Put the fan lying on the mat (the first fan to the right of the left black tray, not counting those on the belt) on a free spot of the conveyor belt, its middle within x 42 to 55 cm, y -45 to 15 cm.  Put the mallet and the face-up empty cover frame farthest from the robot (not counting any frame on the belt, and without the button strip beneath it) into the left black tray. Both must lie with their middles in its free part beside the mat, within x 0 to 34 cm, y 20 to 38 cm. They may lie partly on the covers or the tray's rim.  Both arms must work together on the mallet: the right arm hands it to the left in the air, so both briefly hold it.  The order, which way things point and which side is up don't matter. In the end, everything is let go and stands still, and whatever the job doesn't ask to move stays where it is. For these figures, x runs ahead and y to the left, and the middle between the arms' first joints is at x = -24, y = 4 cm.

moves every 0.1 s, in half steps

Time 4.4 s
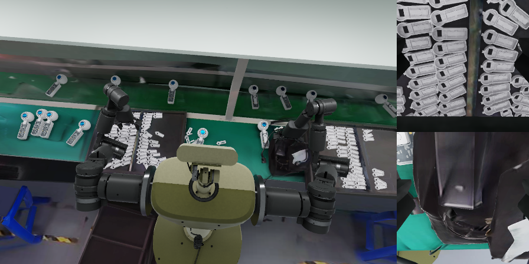C560 R618785395500600501599500488079e638748349 L406785415502600501600498496079e386750373

L510500499
R501504494 L518504496502500500500
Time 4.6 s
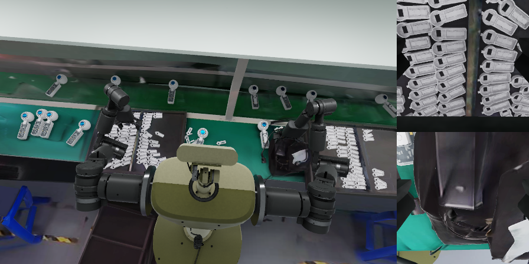C560 R618785395500600501599500488079e638748349 L407785415502600502600499496079e387751373

R501504494 L544506494506502499500
R502502496 L565508490506504498500e516510499
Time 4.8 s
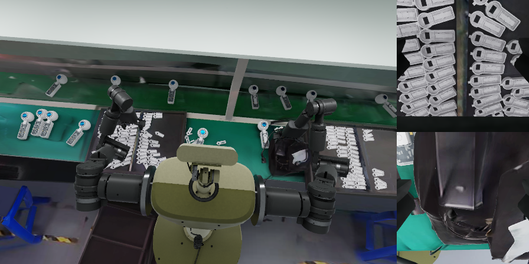C560 R618785395500600501599500488079e638748349 L413785415502600505600498495079e389752373

R501502494 L587512489508506497500e522510498
R502502496 L603514487512508499500
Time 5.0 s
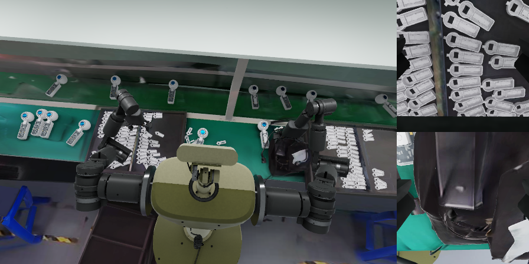C560 R618785395500600501599500488079e638748349 L423787414503600509600498492079e394753373

R500502498 L611512487512510497494
L613512486512508497494
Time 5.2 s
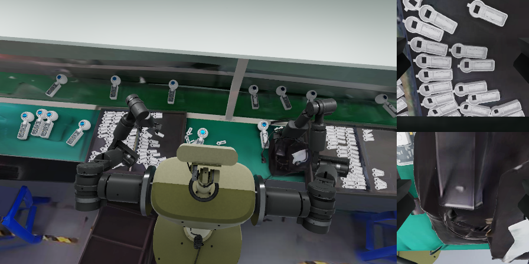C560 R618785395500600501599500488079e638748349 L436788413504599513599497488076e406757370

L613512484514506497493e631536455
L613514484512506495500e585522463
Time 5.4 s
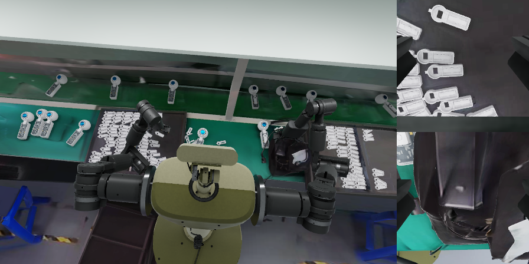C560 R618785395500600501599500488079e638748349 L449789411507598518599496485072e418760366

L613516484512506495500e539508483
L609516487512508497500
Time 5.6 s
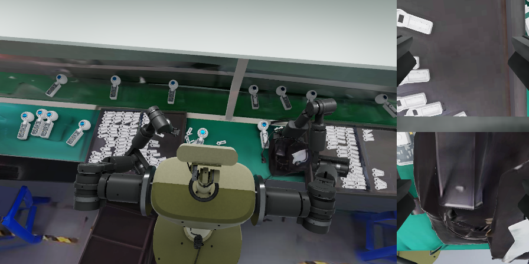C560 R618785395500600501599500488079e638748349 L461790410508597523598496482072e423761364

L609516487512508499500
L611518487512508499500
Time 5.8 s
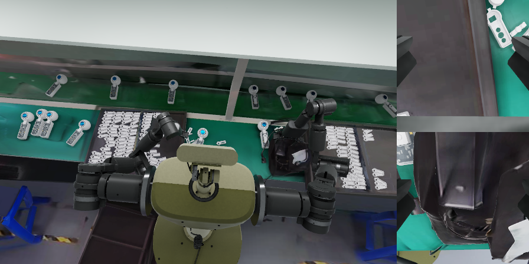C560 R618785395500600501599500488079e638748349 L474792409510596527598496478072e428761363

L611520487512508497494e528496496
L609522487512508497494e526492498
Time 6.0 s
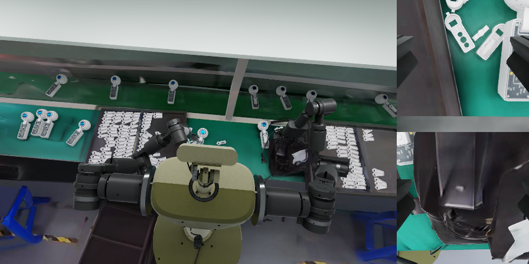C560 R618785395500600501599500488079e638748349 L486794407512594531597496475068e431761362

L595522488510508499495
L584518491510506499500
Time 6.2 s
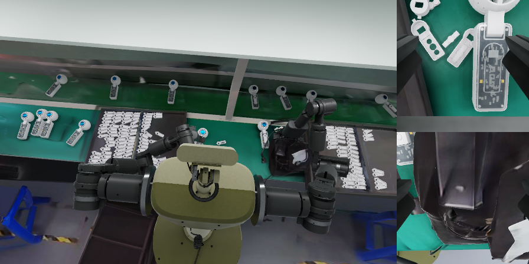C560 R618785395500600501599500488079e638748349 L497796406514593535596496472065e435760361

L560514493506504498500
L538510497504502498500
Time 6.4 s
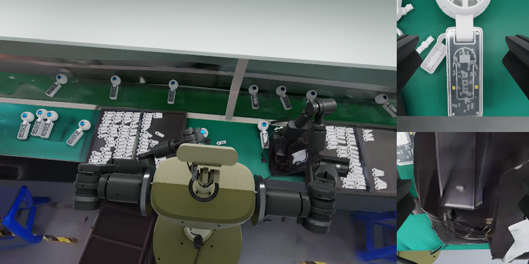C560 R618785395500600501599500488079e638748349 L503797405515592536595496470065e437760360

L516506499
hold
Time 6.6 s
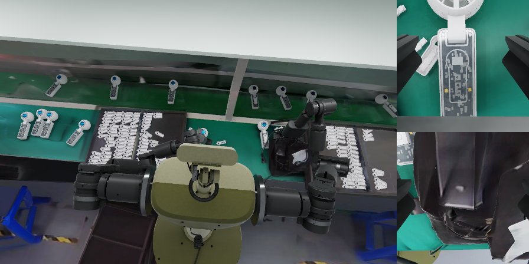C560 R618785395500600501599500488079e638748349 L504797405516592537595496470065e438760360

L496502500
L496502500
L498504500
L498504500
L496504500
L496502502
L496502500
L496502500
L496504500
L498504500
L498504500
L496502500
L489514493500496504495
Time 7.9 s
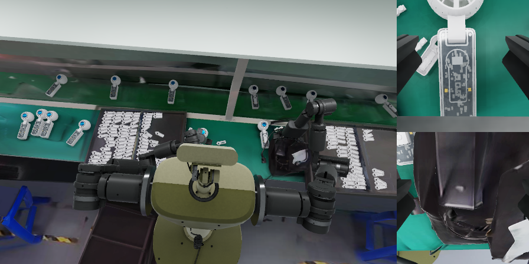C560 R618785395500600501599500488079e638748349 L504798405515591537595496470065e438760359

L485526483501494506495
L489534485502496504495
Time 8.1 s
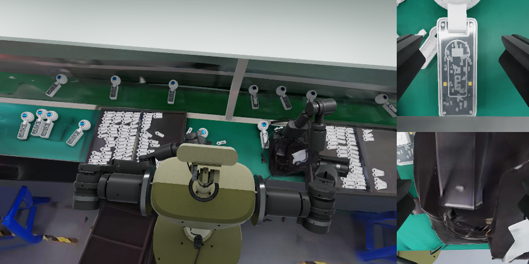C560 R618785395500600501599500488079e638748349 L503800403514591538596498472060e438762357

L491538491504498502500
L494536495506498501500
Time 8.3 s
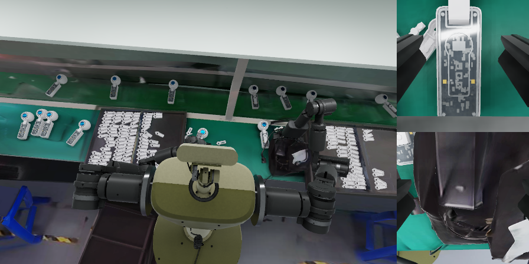C560 R618785395500600501599500488079e638748349 L503804402513591540596499472059e437765353

L494534497506498501500
L494522497502498502495
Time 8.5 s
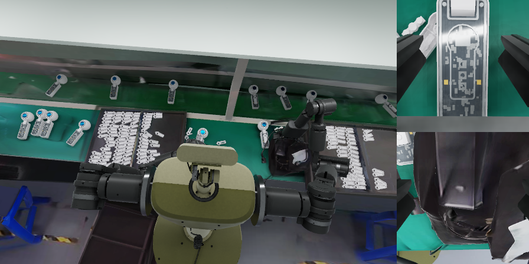C560 R618785395500600501599500488079e638748349 L502807402512590542596500473059e437767348

L496508498500500500495
L496504500500500500492
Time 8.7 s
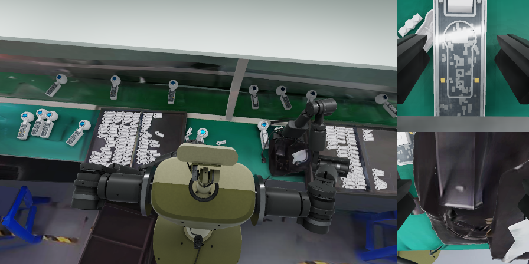C560 R618785395500600501599500488079e638748349 L503807402513590542596499472054e437768348

L496504500500498502492
L498502500500498502492
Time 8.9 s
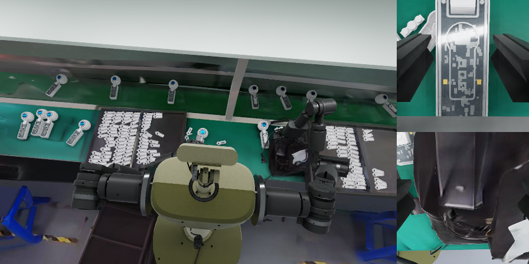C560 R618785395500600501599500488079e638748349 L502807402512590543596500473047e437768347

L496504500500500500492
L496504500500500500492
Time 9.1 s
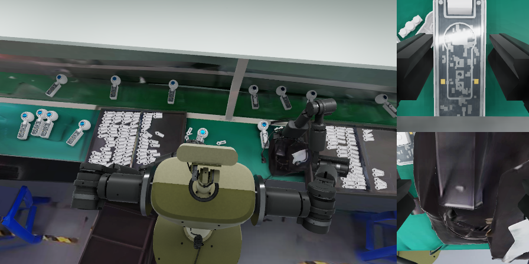C560 R618785395500600501599500488079e638748349 L503807402513589543596500472041e438768347

L496504500498498500492
L496502500498498500492
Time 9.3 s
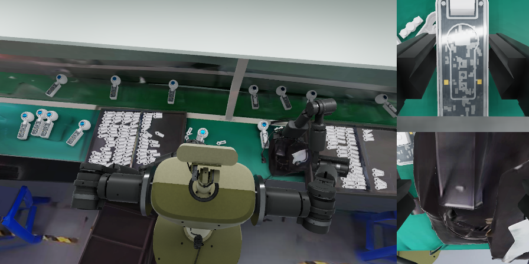C560 R618785395500600501599500488079e638748349 L503807402513589543596499473039e438768347

L496504500500500502495
L496504498500500502495
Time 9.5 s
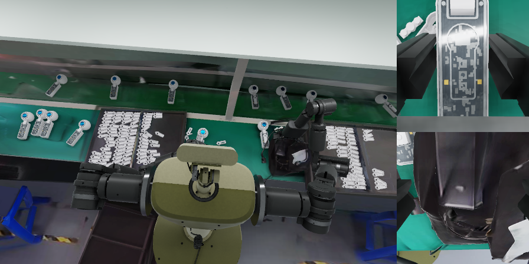C560 R618785395500600501599500488079e638748349 L503807402513589543596500473039e438768347

L496504498500500500506
L496504500
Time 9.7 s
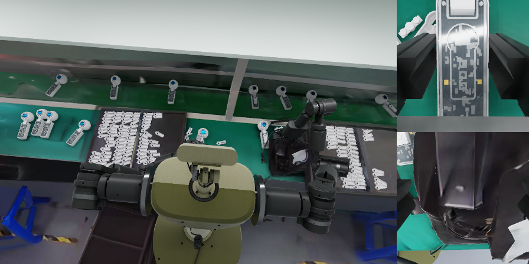C560 R618785395500600501599500488079e638748349 L503807402513589543596499472039e437768347

L496502500
hold
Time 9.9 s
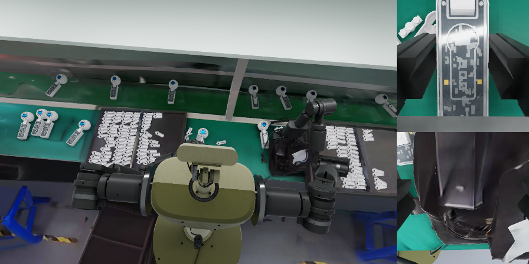C560 R618785395500600501599500488079e638748349 L503807402513589543596499472039e437768347

L496504500
L496504500
L498504500
L498504500
L496502500
L496502500
L496504500
L496504500
L496504500
L495486510496498502508
L494470521
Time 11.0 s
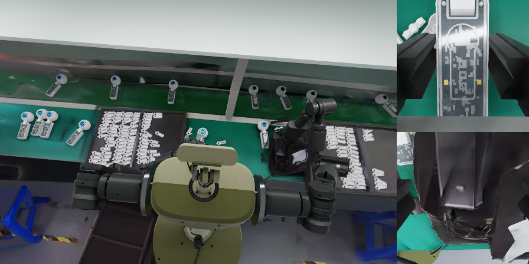C560 R618785395500600501599500488079e638748349 L502805403512590542596500472039e438767349

L490458551
L488450575498500500500
